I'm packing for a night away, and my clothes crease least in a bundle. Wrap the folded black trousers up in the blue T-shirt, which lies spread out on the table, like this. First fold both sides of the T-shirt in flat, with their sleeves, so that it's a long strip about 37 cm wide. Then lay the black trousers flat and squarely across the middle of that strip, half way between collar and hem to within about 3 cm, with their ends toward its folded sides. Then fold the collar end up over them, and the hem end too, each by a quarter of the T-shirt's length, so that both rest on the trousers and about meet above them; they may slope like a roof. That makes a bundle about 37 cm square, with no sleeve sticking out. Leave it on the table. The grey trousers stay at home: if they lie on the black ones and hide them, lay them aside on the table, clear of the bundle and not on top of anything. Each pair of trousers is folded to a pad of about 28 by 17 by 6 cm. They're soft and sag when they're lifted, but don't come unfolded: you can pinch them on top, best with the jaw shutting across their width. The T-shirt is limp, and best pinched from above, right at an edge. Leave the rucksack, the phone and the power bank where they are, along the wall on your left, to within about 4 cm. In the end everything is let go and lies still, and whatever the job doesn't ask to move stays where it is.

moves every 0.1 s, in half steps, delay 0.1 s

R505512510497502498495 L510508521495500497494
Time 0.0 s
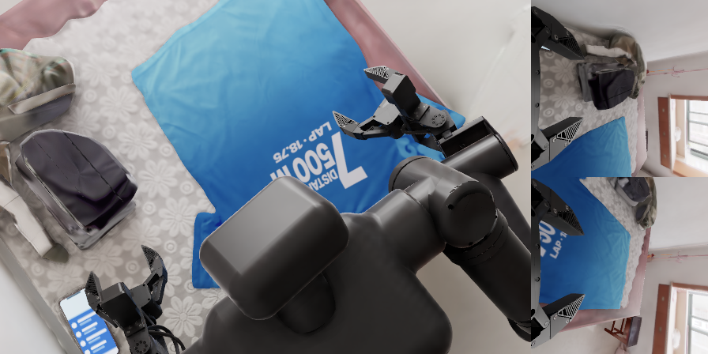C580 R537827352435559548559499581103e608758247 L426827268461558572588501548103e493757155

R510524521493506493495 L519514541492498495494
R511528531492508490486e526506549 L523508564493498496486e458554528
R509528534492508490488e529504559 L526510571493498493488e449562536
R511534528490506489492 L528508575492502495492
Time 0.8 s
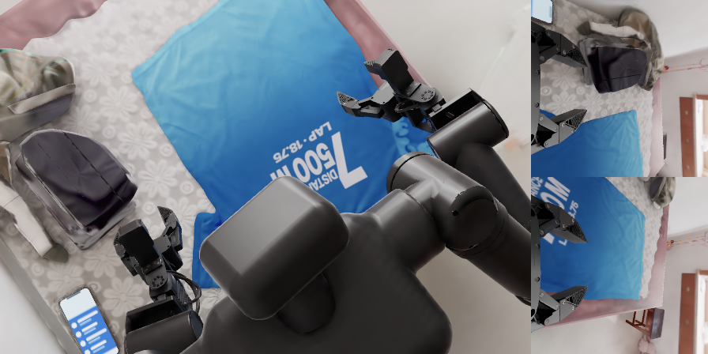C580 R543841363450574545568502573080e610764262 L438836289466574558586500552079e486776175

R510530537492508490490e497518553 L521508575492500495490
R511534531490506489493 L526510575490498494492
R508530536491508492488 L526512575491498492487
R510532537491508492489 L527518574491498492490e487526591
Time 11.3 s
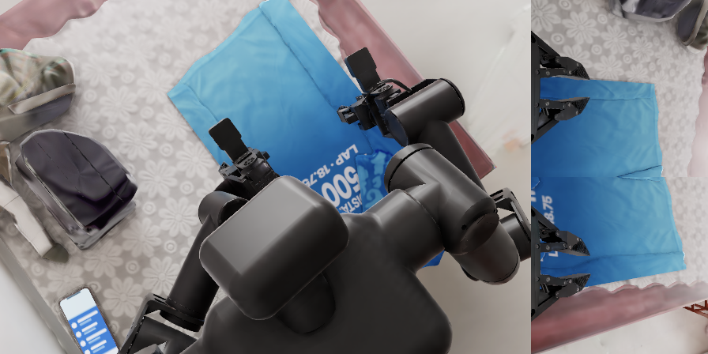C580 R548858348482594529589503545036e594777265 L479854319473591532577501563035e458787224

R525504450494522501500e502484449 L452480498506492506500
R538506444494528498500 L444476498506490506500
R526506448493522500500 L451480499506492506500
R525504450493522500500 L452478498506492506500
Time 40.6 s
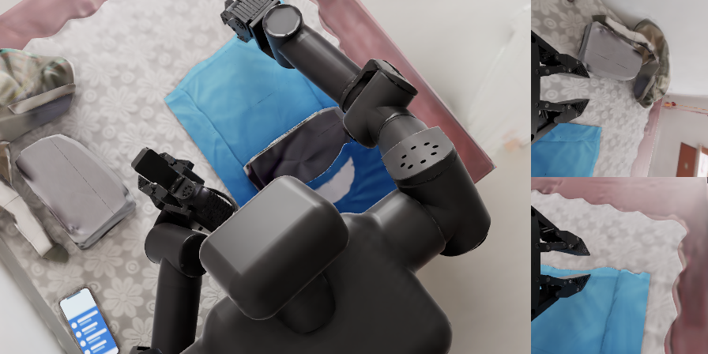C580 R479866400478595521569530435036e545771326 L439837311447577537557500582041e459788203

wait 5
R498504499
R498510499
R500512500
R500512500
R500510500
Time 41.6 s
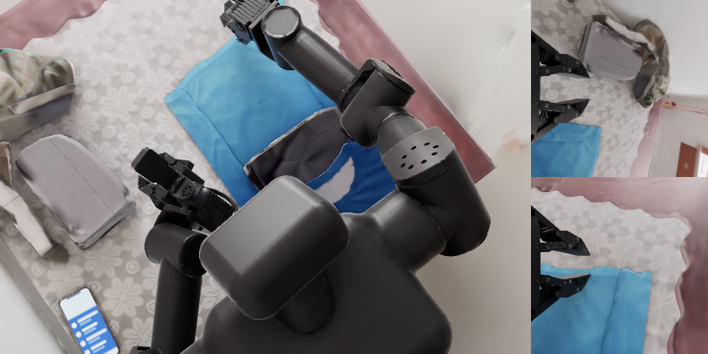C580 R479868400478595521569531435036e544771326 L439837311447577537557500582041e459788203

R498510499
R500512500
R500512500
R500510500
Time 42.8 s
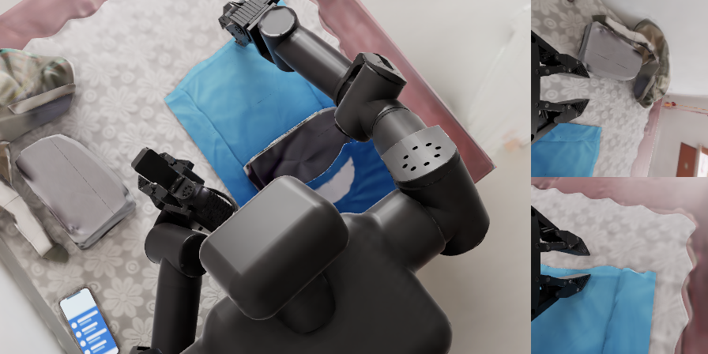C580 R478871400476595521569531434037e541768328 L439837311447577537557500582041e459788203

R500500500500502500464
R501502498500500500475
R499498502499500502492
R499498502500500500492
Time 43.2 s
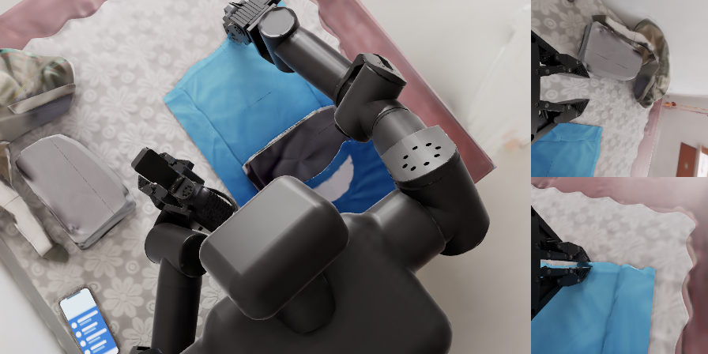C580 R478872400477595521568531434009e541769328 L439837311447577537557500582041e459788203

R499498502500500500492
R499500502
hold
hold
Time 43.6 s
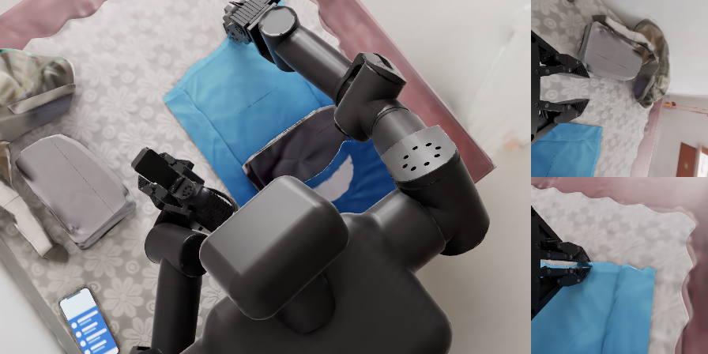C580 R478872400477595521568531434009e541769328 L439837311447577537557500582041e459788203

hold
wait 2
R501478498506500499492
R502454497509498496492
R509428486513498499492
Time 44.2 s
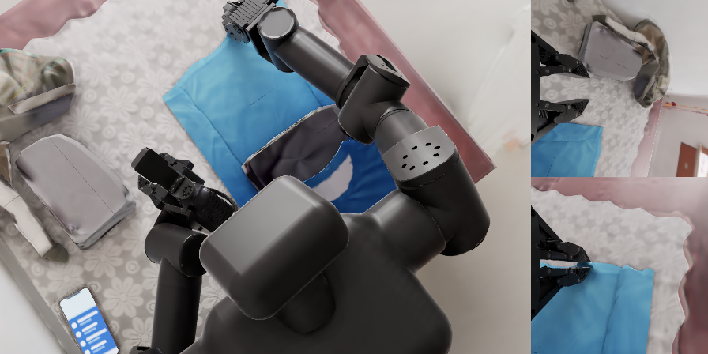C580 R478867400478595524569532435009e546771326 L439837311447577537557500582041e459788203

R516412479517502499492
R526410467517504499492
R530414457514504500492
R538422448514504500492
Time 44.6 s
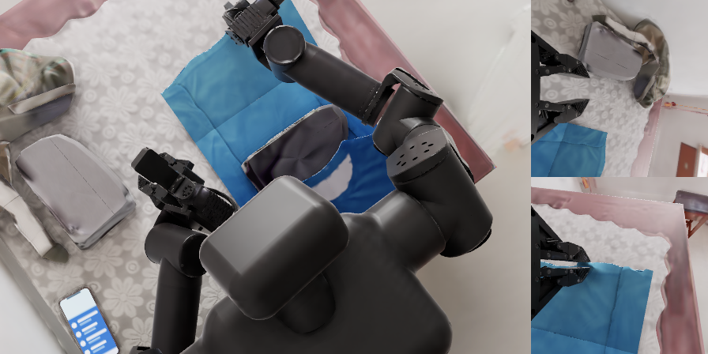C580 R482847395479591535567539438009e561777319 L439837311447577537557500582041e459788203

R542428441514506500492
R549438434513508501492
R552446429512508503492
R551464431509508501492e553512439
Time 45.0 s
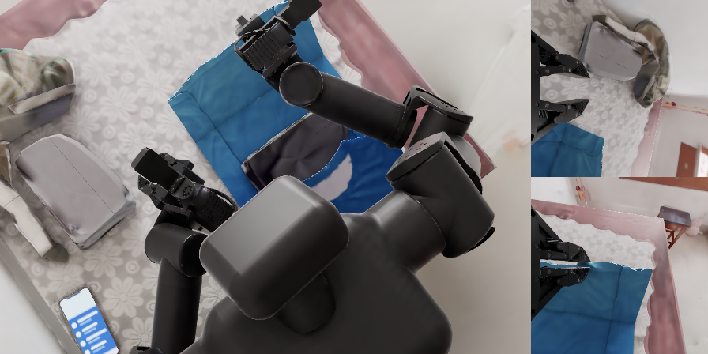C580 R490832383481587546563547438009e574779310 L439837311447577537557500582041e459788203

R545478436506508502492e543510440
R542486441505508503492
R543494440503506502492
R545500436502508501492
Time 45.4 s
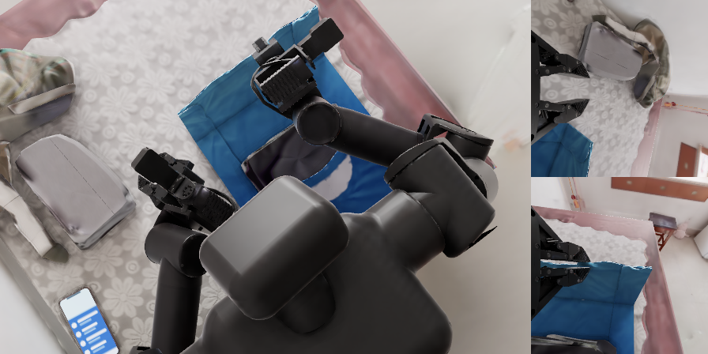C580 R499828372481583552559552438009e583781300 L439837311447577537557500582041e459788203

R544502438500508500492
R542512437497508498492
R544520435494508498492e525500435
R541522436494508498492e521500430
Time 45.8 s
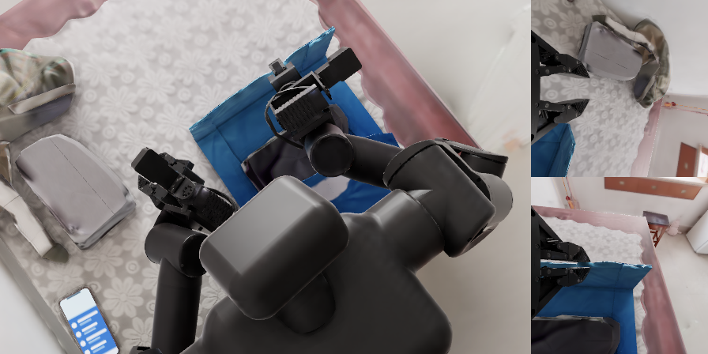C580 R507828360485583553555552434009e589780290 L439837311447577537557500582041e459788203

R542530437493510500492
R541536439493510500492
R540538440491508499492
R535544444490506501492
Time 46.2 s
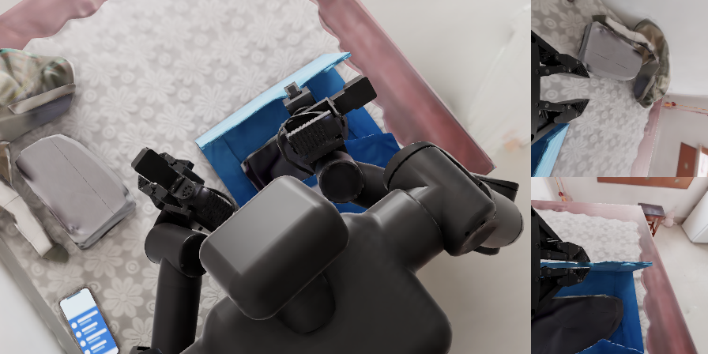C580 R515834350488585551549550429009e593779279 L439837311447577537557500582041e459788203

R533552448492506502492e518486445
R533554448492506502492e515486446
R533554452490506501492
R528550463493506500492
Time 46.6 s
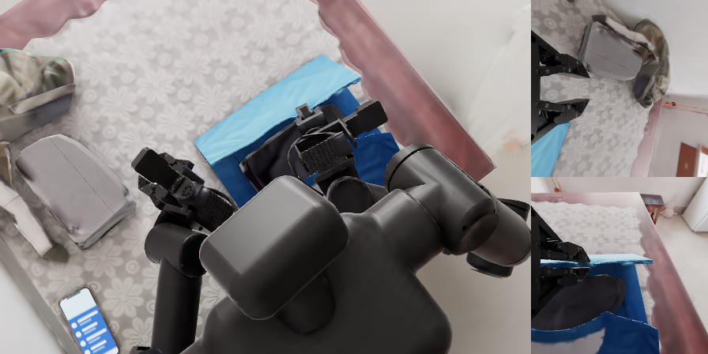C580 R520843341487587548545548424009e596777271 L439837311447577537557500582041e459788203

R518532479
R509514489498500499520
R505504496498500499520
R505502496498500499516
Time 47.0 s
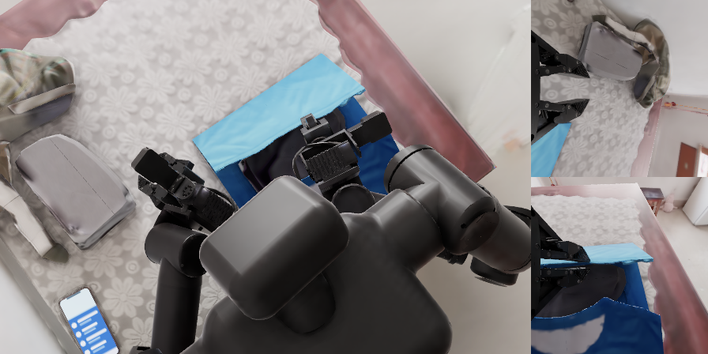C580 R522847339488588546543547423022e597776268 L439837311447577537557500582041e459788203

R504502498498500499506
R504502498
R504502498
hold
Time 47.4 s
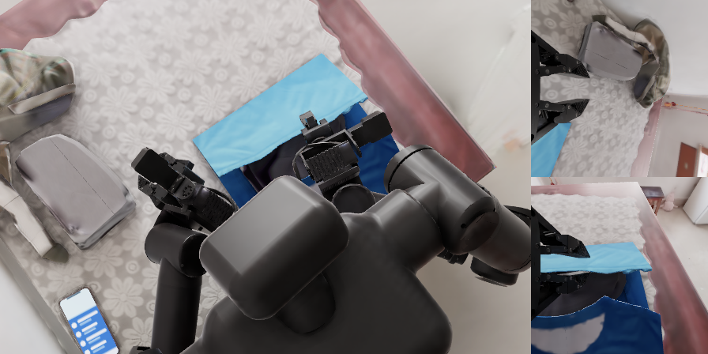C580 R522847338488588546544546423027e597776268 L439837311447577537557500582041e459788203

hold
R500488500500500500505
R500476500500500500505
R499454502502500501508
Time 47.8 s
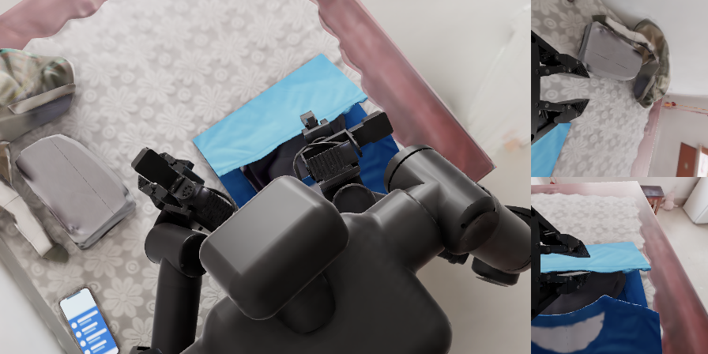C580 R523845338488588546544546423031e598775268 L439837311447577537557500582041e459788203

R500438500500500500506
R500460500
R498488503
hold
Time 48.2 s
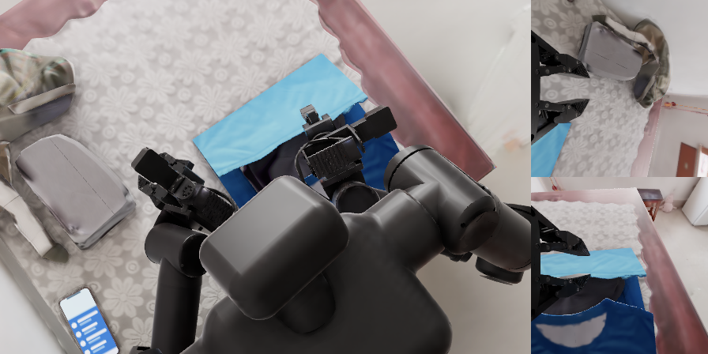C580 R523837338488588546544546423036e600774269 L439837311447577537557500582041e459788203

hold
R512486510500500500505
R528470520500500500505
R549456538502500501512
R563452547502500501510
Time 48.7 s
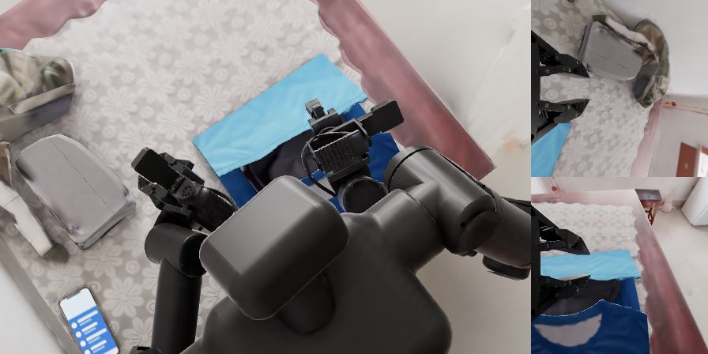C580 R528833342487589545544545422043e605771272 L439837311447577537557500582041e459788203

R566458553504500498515
R560470547503500499511e546456517
R552478540503500499507e538460507
R553482536501502498511
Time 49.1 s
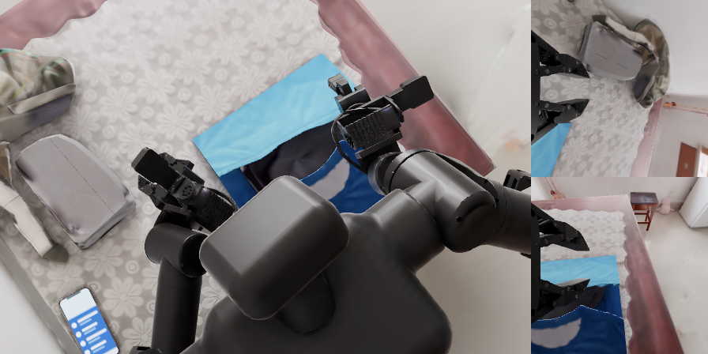C580 R539826351487588546544546423057e615762277 L439837311447577537557500582041e459788203

R545486533501502498510
R540486530503500499507
R531490522
R526492519
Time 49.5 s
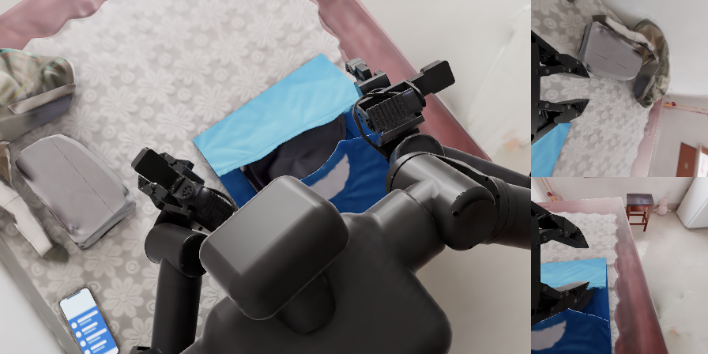C580 R547824356487588546543546423066e620756279 L439837311447577537557500582041e459788203

R519494515501500498505
R516494512501500498505
R512496510
R511496509
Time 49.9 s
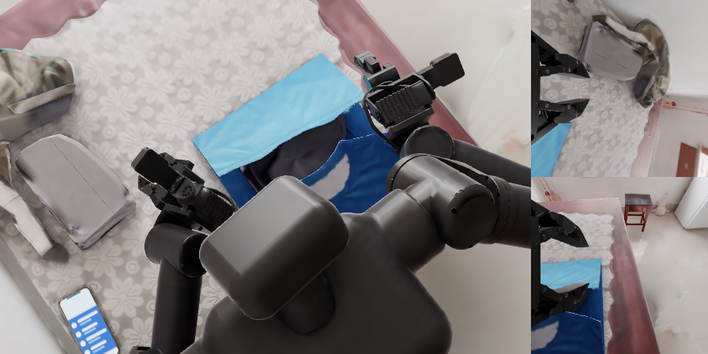C580 R550823359488588546544546423070e622753279 L439837311447577537557500582041e459788203

R512498508
R512498508
R512498508
R508498505
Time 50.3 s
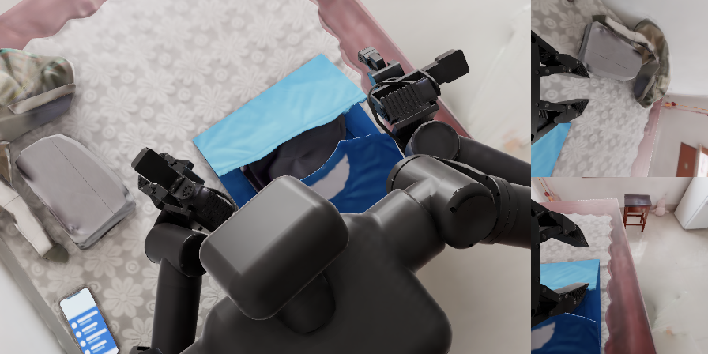C580 R552822360487588546544546423070e623752279 L439837311447577537557500582041e459788203

R505500503
hold
hold
hold
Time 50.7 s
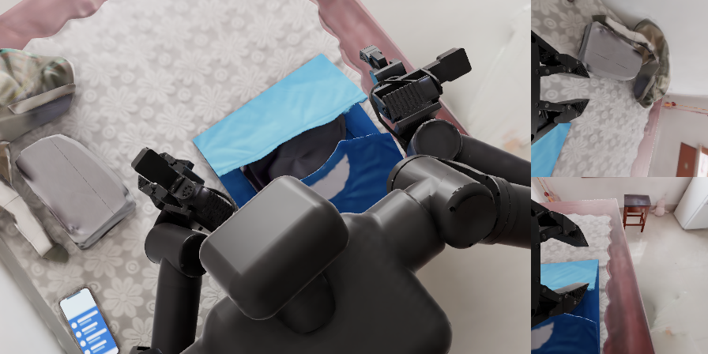C580 R552822361488588546544546423070e623751279 L439837311447577537557500582041e459788203

hold
hold
hold
hold
